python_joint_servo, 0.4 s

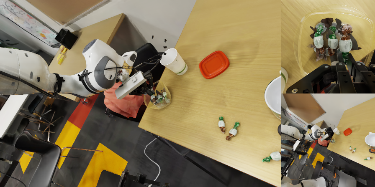R joints 0 30 6 -121 -6 151 -24, 564 63 63, -3 1 -100, -54 84 2, 12. Camera 229 -514 604, 37 71 -60, 26 -70 -67
arm.servo_j([-0.004, 0.526, 0.100, -2.116, -0.106, 2.632, -0.418])
arm.gripper.move(0.012)

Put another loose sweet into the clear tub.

arm.servo_j([0.002, 0.541, 0.088, -2.118, -0.121, 2.668, -0.409])
arm.gripper.move(0.000)
